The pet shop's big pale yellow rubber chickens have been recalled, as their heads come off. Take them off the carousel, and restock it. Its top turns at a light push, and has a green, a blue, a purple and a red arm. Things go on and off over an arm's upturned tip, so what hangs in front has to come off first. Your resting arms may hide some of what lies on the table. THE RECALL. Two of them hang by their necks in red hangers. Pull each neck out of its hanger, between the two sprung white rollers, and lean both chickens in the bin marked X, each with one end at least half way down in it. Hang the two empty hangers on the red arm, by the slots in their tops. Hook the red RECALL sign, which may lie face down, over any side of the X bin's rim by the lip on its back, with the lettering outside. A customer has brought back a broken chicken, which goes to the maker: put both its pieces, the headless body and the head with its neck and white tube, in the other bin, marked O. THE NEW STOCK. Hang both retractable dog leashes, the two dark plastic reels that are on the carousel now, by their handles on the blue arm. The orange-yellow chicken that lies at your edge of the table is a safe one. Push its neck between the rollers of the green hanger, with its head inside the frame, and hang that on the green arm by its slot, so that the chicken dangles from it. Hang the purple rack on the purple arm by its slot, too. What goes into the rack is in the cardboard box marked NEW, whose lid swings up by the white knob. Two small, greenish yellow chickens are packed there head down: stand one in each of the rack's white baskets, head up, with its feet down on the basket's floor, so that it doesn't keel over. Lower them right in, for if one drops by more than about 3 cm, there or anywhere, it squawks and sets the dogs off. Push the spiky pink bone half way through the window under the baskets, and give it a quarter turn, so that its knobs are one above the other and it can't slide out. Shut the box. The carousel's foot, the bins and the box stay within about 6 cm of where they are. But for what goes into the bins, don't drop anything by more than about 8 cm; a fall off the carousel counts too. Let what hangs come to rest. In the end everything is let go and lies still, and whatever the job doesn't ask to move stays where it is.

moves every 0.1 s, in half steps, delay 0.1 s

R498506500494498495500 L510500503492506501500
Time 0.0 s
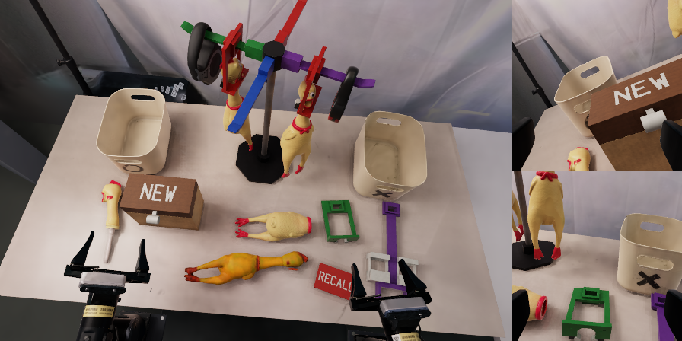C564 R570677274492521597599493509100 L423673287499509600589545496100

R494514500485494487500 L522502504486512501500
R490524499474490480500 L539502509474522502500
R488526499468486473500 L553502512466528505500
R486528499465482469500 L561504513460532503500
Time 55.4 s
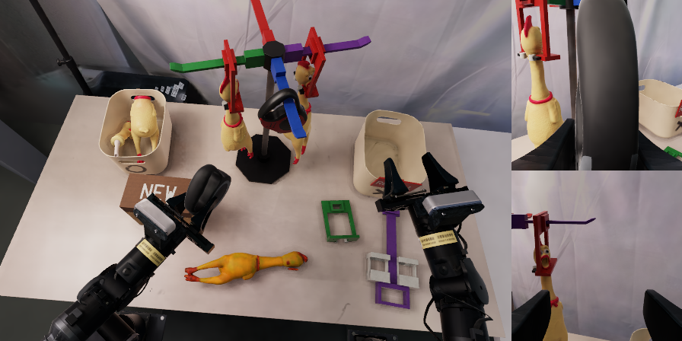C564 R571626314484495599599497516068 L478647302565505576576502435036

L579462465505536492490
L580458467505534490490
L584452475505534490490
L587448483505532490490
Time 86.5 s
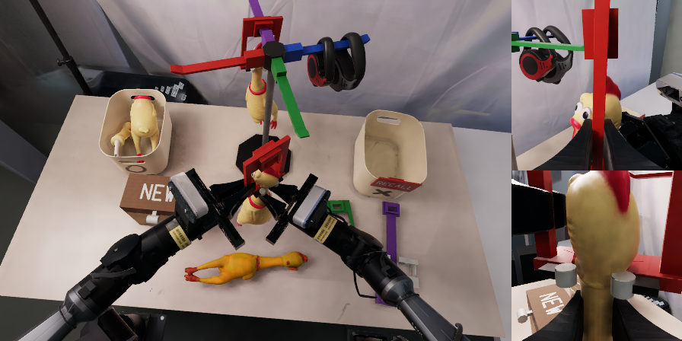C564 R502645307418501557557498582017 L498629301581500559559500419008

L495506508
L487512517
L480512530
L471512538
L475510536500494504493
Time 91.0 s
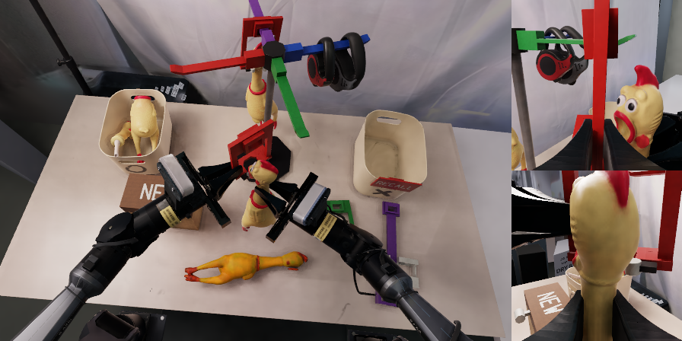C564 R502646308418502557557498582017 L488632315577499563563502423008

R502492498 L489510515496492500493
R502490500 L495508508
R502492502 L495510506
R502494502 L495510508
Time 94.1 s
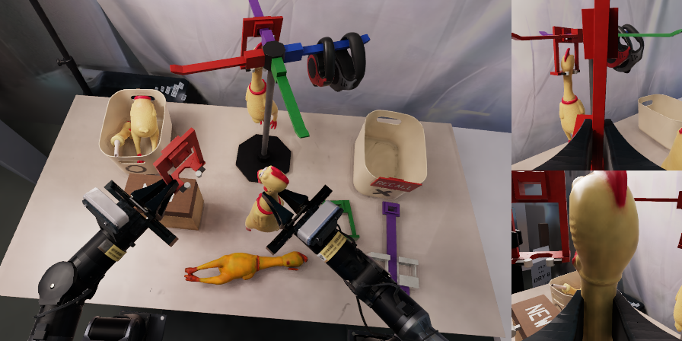C564 R509635301432497573573497568017 L458632306556497583583505445008

R579468490499534508490 L451492540504458502493
R564478495500526506490 L468494527504470502493
R567480505500522506490 L478496522502478502493
R571480512500522504490 L484492519502482500493
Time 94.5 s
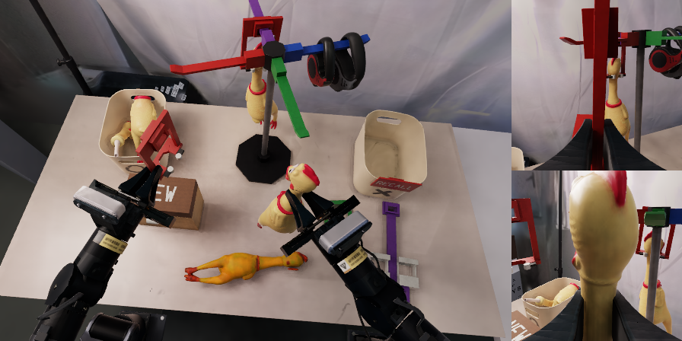C564 R519629299444494583583501556017 L451631311538495592592507463008

R569482514498520504490 L488492519502486500493
R574480524498520504490 L490490521502486502493
R575476534496520504490 L490488523502486502493
R569472533498518506490 L492486523504486502493
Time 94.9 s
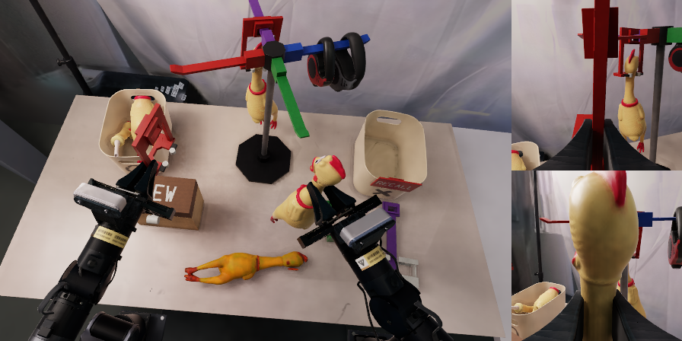C564 R530627304454494589589505546017 L449632314530497595595507470008

R567470537498518504490 L490486525504484502493
R568470543496520502490 L488484529504482502493
R566472545494522502490 L486478531506482502493
R564476551492522501490 L481476544506476502493
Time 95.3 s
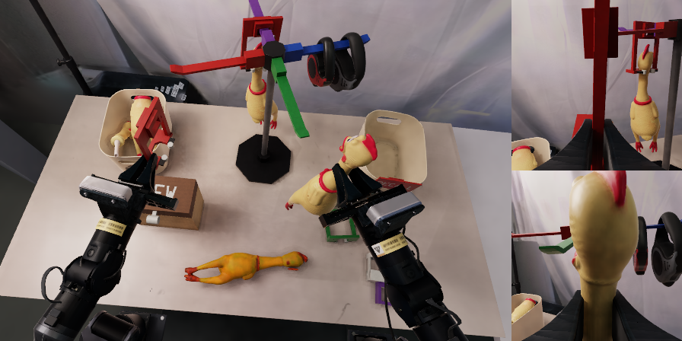C564 R541621310465495593593508536017 L448633319523499597597508477008

R567478555490524501490 L478476556504470502493
R567478555490524501490 L475476562504466504493
R570480552490526501490 L473480566502464504493
R574480552490526501490 L473480566502464504493
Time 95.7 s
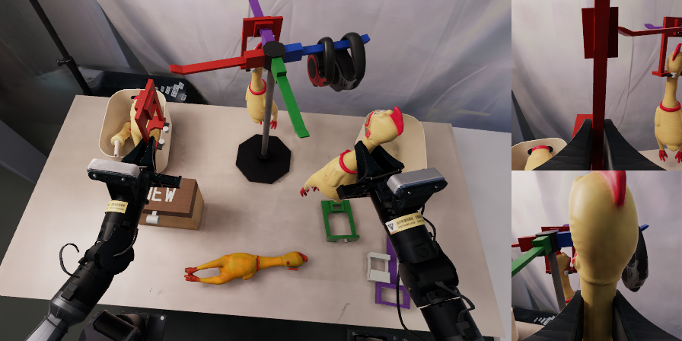C564 R551617319478499597597512522017 L445632329508500600599510493008

R577480554490528503490 L475480568500464504493
R555486538494520502490 L482482546500476504493
R557488537494520502490 L491484543500478504493
R564488541494522504490 L500484544502478504493
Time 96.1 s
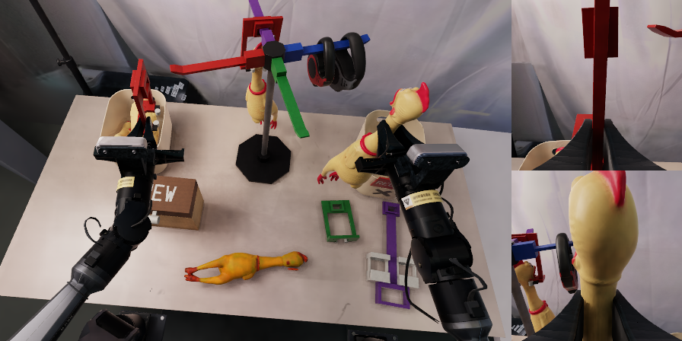C564 R561615326489503599599512511017 L443632338492502600599512508008

R574486548493524507490 L502482552502474504493
R578488550495524506490 L517484541502482504493
R580490552494524504490 L534486525502490502493
R580490550496524502490 L545486516
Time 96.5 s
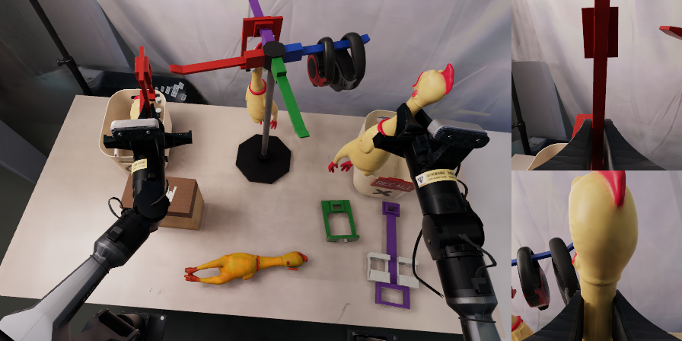C564 R572612335501507600598517498017 L445631346482503598598514518008

R578492552496522502490 L533486507
R579494554498520502490 L514486503
R579496554498520504490 L502486500
R577498554500516504490 L500486498
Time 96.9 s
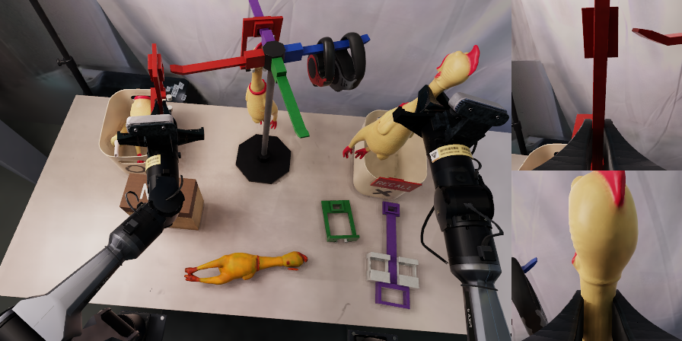C564 R583612344511509599597519487017 L449631347482503598598513518008

R577500556500514504490 L500486498
R575500554502514502490 L500486498
R573500556502512502490 L502488500
R571500556504510502490 L502492500
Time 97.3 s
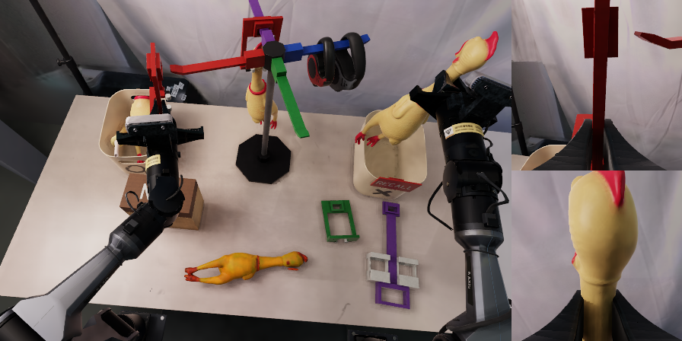C564 R594613354518510598596522480017 L449630347481502598597513519008

R569498557504510502490 L502494500
R569500557504510502490
R569500559506510502490
R569502555506510500490
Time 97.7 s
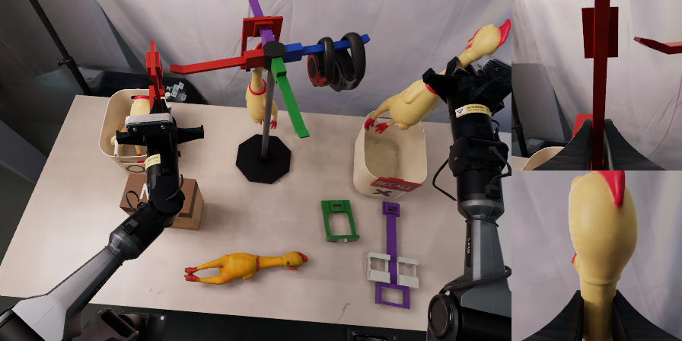C564 R604615365522509597594524476017 L449630347481501598597513519008

R569510555504510502490
R569516555502510502490
R558514543502510502490
R553532536500510502490
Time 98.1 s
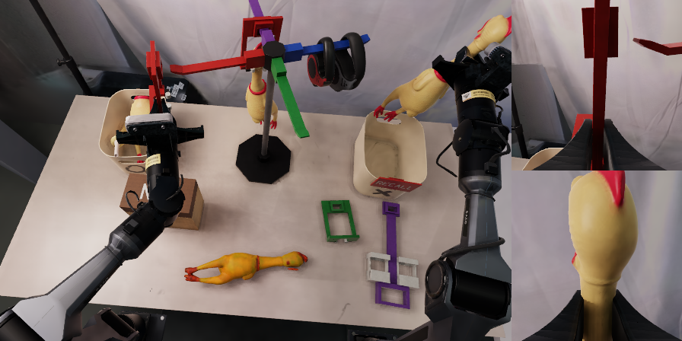C564 R614619375526509596593526472017 L449630347481501598597513519008

R549546532498508502490
R538532519498506500490
R527540510498504498490
R520548504500504498490
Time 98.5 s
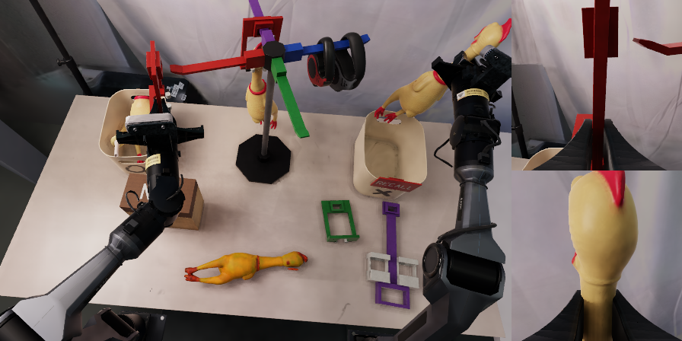C564 R618628380529513595591527468017 L449630347481501598597513519008

R516540499
R514558499498502498490
R512572497496500498490
R512578497
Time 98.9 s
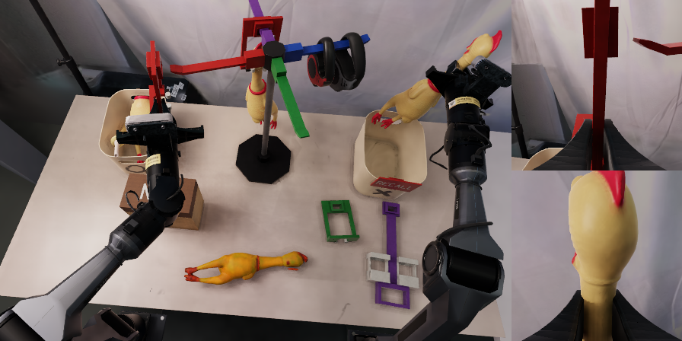C564 R619637381529515595591527468017 L449630347481501598597513519008

R512576497498498498490
R512566495
R511538493
R509528493500498498490
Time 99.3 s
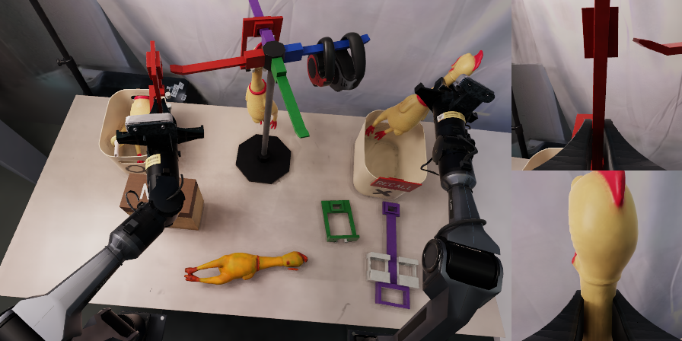C564 R619650381527517595591526469017 L449630347481501598597513519008

R510524495
R510526495500496500490
R509522493
R509520493500496500490
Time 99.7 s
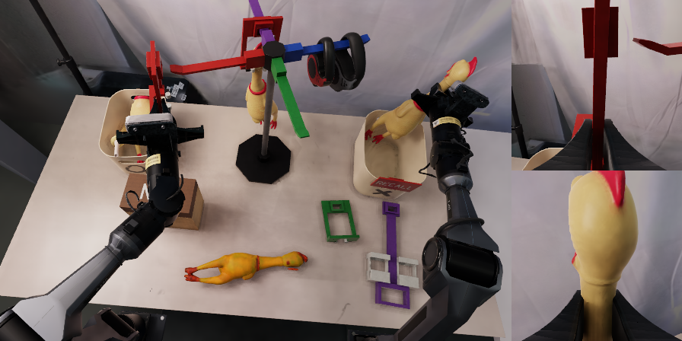C564 R619655381525518595592527470017 L449630347481501598597513519008

R507516493
R507514493500496500490
R508516495500494500490
R507516493
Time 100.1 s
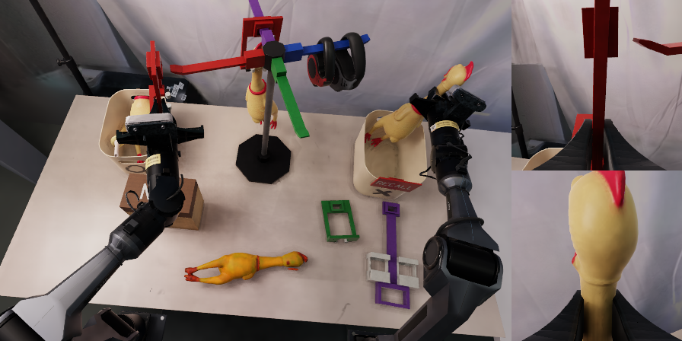C564 R619657381523519595592527472017 L449630347481501598597513519008

R507516493500496500490
R505512494
R505504494
R505500494
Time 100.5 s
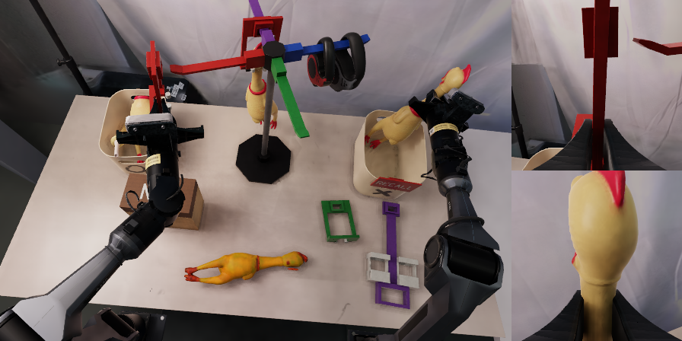C564 R619659381522519596592527473017 L449630347481501598597513519008

R507498493
R507498493
R507498493
R506498496
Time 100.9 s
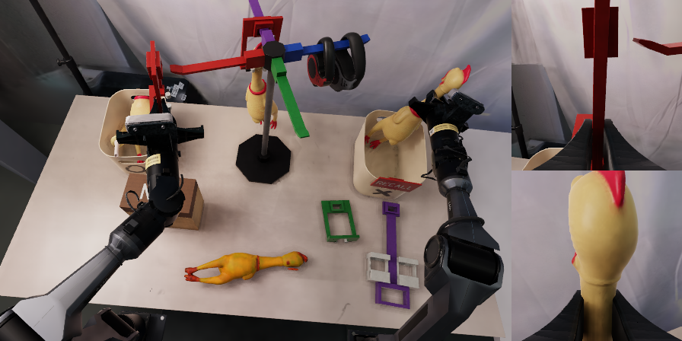C564 R620660380522519596593527474017 L449630347481501598597513519008

R504496496
R500496498
R500494498
R500494498
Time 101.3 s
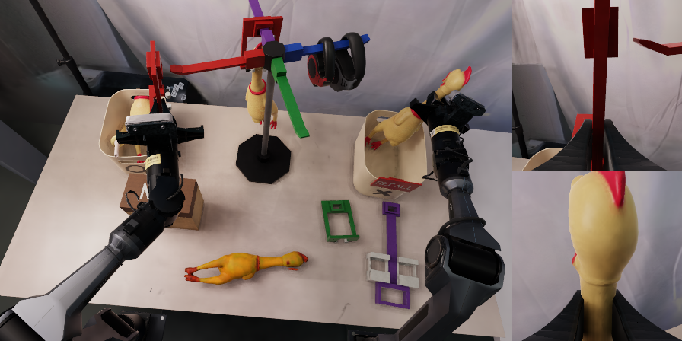C564 R620660380522519596593527473017 L449630347481501598597513519008

R500494500
R500494500
hold
hold
R500498500500500500540 L504502500500498500493
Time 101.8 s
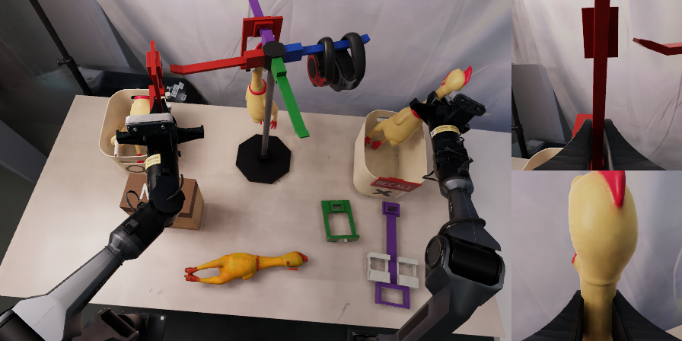C564 R620660380522519596593527474017 L449630347481501598597513519008

R500498500500500500540 L510504497
R500500500500500500540 L514506497498496500493
R500502500500500500540 L510506497
R500506502498500498540 L510506499
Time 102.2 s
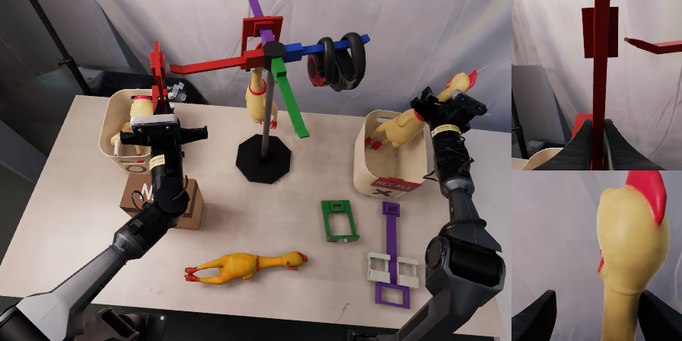C564 R620659380522518596592528474074 L452630347480501598597514519008

R500506502498500498525 L510506501
R502506500498500498508 L512506503
R500506500 L512506503
R500506500 L512506503
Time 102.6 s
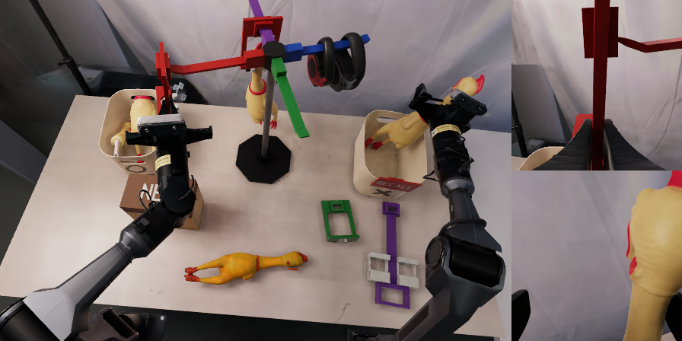C564 R620659380522518596593527474099 L454631347480501598597514520008

R502504500 L512506503
R500504500 L514506503
R500504500 L512506503
R500504494 L512506503
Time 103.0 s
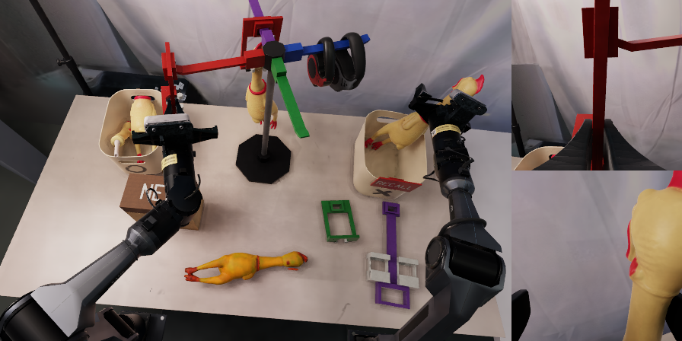C564 R620659380522518596593527474099 L457631348480501598597514520008

R499502488 L510506503
R499502484 L510506501
R496500480 L510506501
R495496482 L508506501
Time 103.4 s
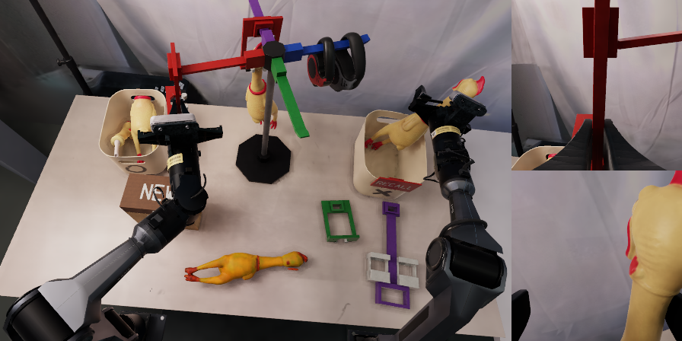C564 R620659378522519596593525474099 L459632348480501598597515520008

R494496480 L506506502
R492494481 L504504502500498496493
R492494481 L504504502
R492494481 L504504500500500494493
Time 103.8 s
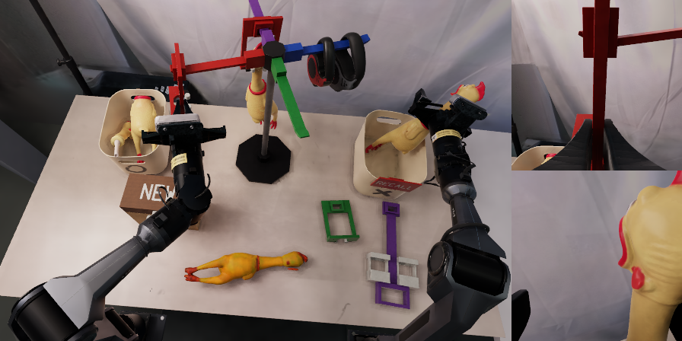C564 R619659375522520596593525474099 L460632349480501598597515520008

R494494480 L504504500500500494493
R494496480500500502500 L504504500500500494493
R494496478 L504504502500498494493
R494496478 L504506502499498492493
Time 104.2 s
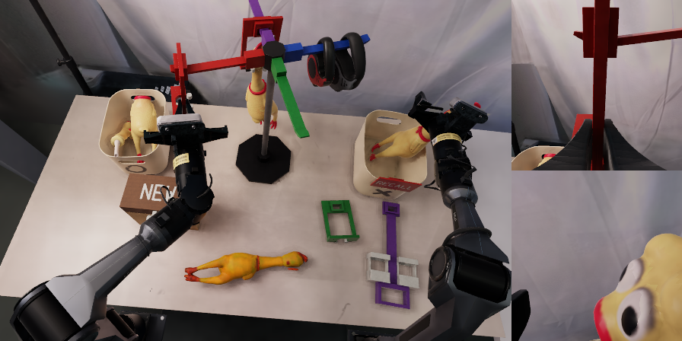C564 R618659372522520595593525474099 L461633349480501598597514520008

R492494479 L504506502501498492493
R492494481 L504506500501500492493
R495494484 L502504500500500494493
R495494484500500502500 L502502500
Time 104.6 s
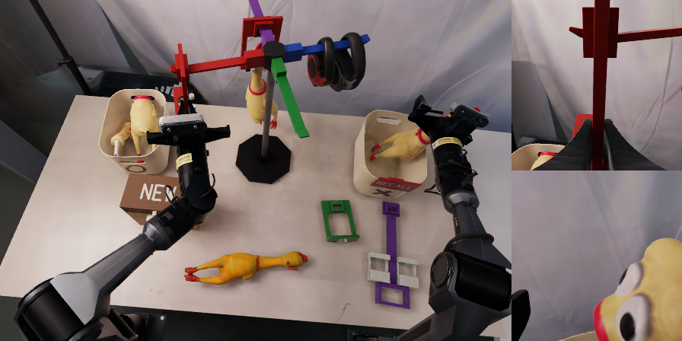C564 R618659370522521595593525473099 L462633349480501598597512520008

R493494483 L502502500502500496493
R492496481498502502500 L504502500
R492500479 L504502502502498494493
R490502479496502500500 L504502502
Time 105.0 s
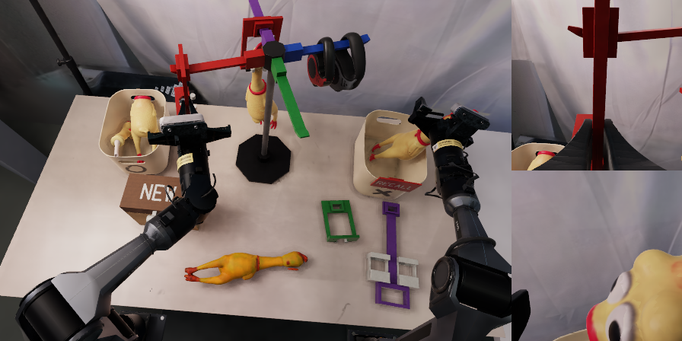C564 R617658367522521595593525473099 L463634349480501598597511520008

R488504481 L504500502502500494493
R486504481494500500500 L504502500500500494493
R486504481 L504502500500500494493
R486504481 L506502500502500494493
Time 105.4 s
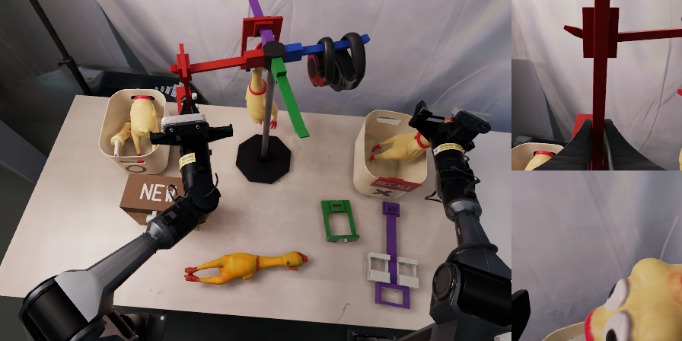C564 R617658364523523594593524471099 L464633350480501598598509520008

R484504481496500502500 L504504502502500494493
R484504481 L504504502500498494493
R484504481494500500500 L504502502500498494493
R484504481 L504500500502500494493
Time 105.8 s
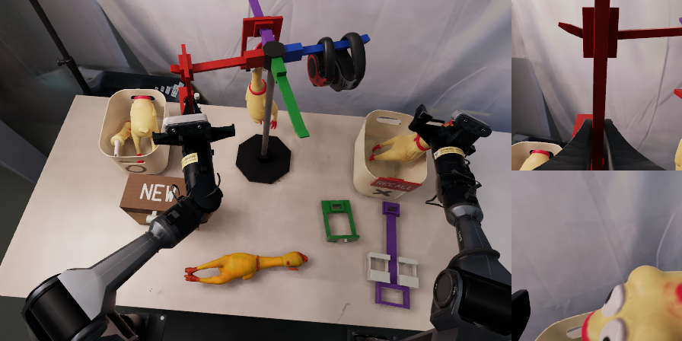C564 R616658361524525594593523470099 L465634350480501598598508520008

R482506481494500500500 L504502500
R481508484494500500500 L504502500500498494493
R481508484492500501500 L504502500
R481508484492500503500 L504502500500500494493
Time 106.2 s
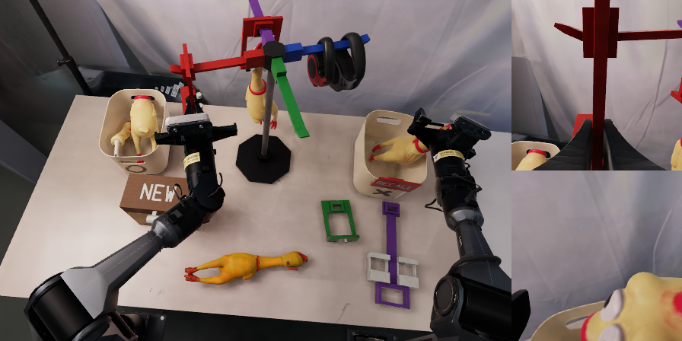C564 R615658359524527593593522469099 L466634350480501598598506520008

R481510484492500503500 L502502500
R481510484492500503500 L504504502502500494493
R479512484492500501500 L506504502502500494493
R481512484492500501500 L506504502502500494493
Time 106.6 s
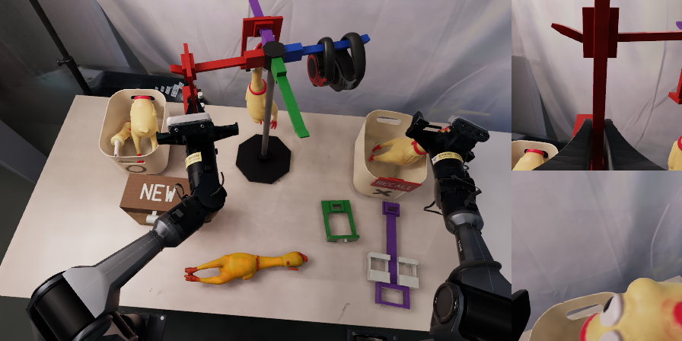C564 R613659356525531592593520468099 L467634350480501598598504520008

R481512484492500501500 L506500502
R481512484492500503500 L506498502502498494493
R479512484492500503500 L506498500
R480512482492500503500 L504500500
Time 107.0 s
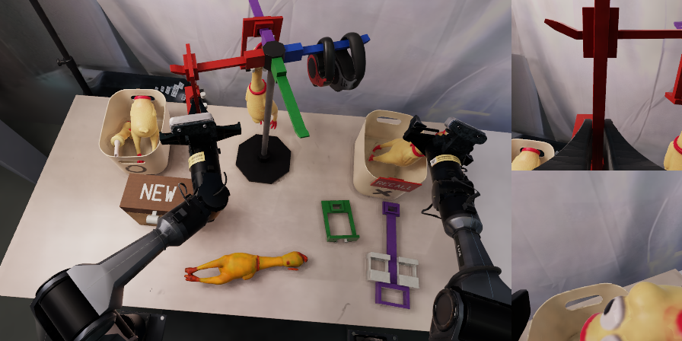C564 R611659354525534591593519467099 L468634351480501598598503520008

R480512482492500501500 L504502500
R483510485494500502500
R483510487494498502500 L502502502
R481512486494498502500 L504502502
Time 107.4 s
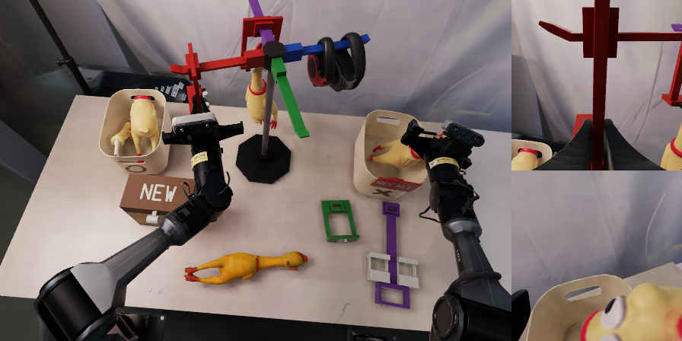C564 R610660352526536590592518466099 L469634351480501598598503520008

R481512484492498503500 L504502502
R479512484492498501500 L506502500
R479514484492498501500 L506502500
R481514484492498501500 L506502502
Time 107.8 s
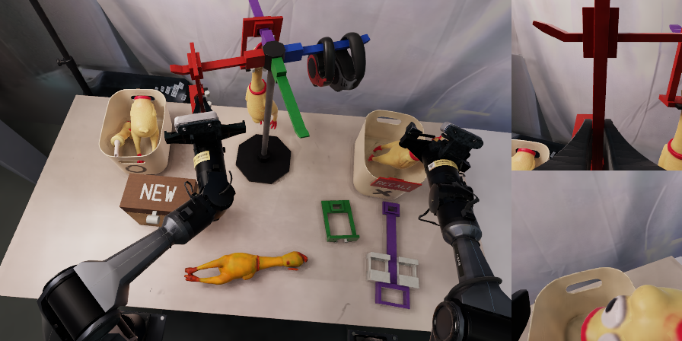C564 R608661349525539588593516466099 L470634351480501598598502520008

R480514482492498501500 L506504502
R480512482490498503500 L504504502500500496493
R478512482490498503500 L506504502
R479514484492498503500 L506502502
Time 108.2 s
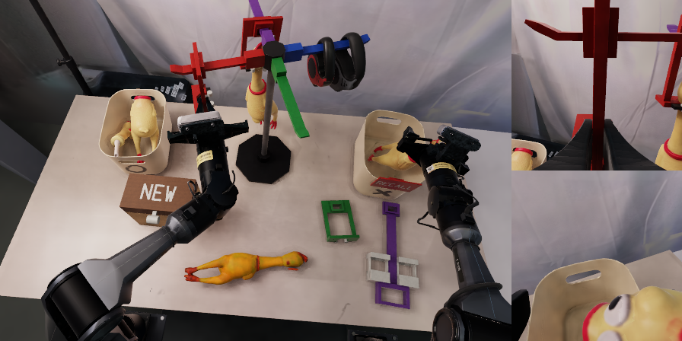C564 R607662347525543587593515466099 L472634352480501598598501520008

R479514484492498503500 L506502502
R481514484492498501500 L506502500
R480514482492500501500 L506502500
R480512482492500501500 L506502500
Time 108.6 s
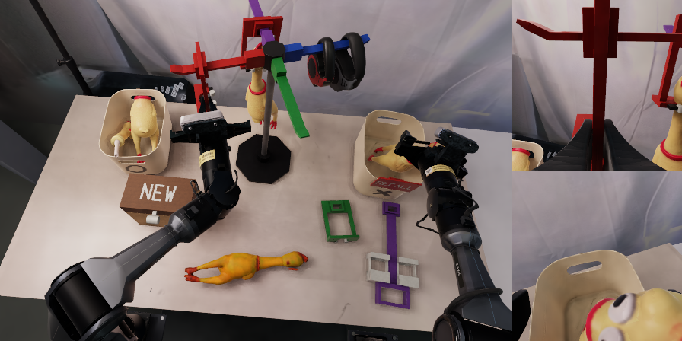C564 R605662344524545586593514466099 L473634352480500598598501520008

R480514482492500501500 L506502502
R483512485492500501500 L504502502
R483514485492498501500 L504502502
R483512485492498503500 L504502500
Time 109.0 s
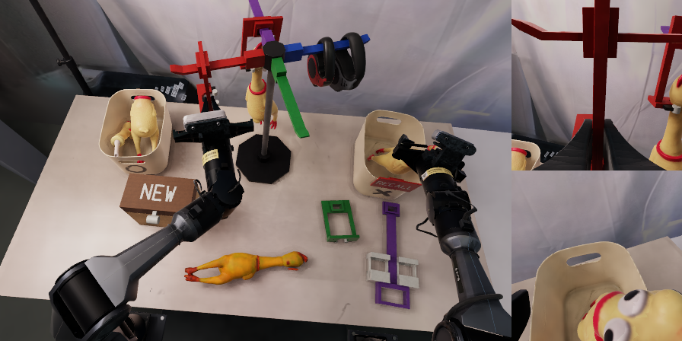C564 R604663342525548584593512466099 L475634352480500598598500520008

R481514484492498501500 L506502500
R480514482492498503500 L506502502
R478514482492498503500 L506502502
R480514482492496501500 L506504502
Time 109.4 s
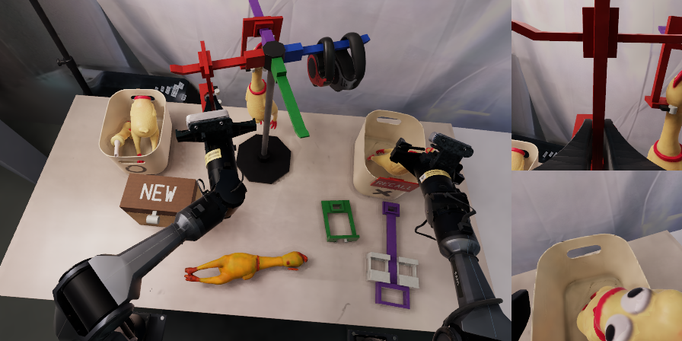C564 R602664340524551582593510466099 L476634353480500598598500520008

R481514484492496501500 L506504502
R481516484492498503500 L506502502
R480516482492498503500 L506502502
R480516482490498503500 L506502500
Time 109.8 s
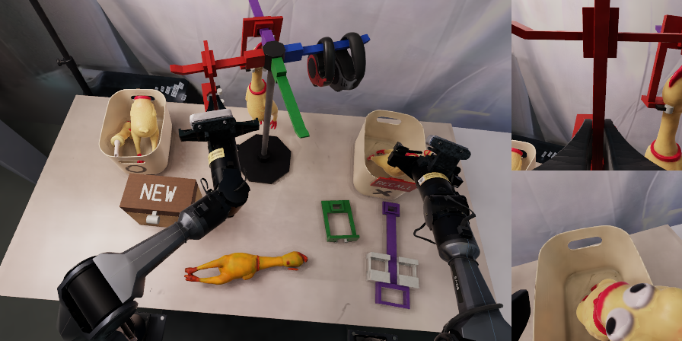C564 R600665338523554581594509467099 L477634353480500598598500520008

R480516482490498501500 L506502500
R480516482490498501500 L508502501
R480514482492498503500 L506502502
R480514482492498503500 L506502502
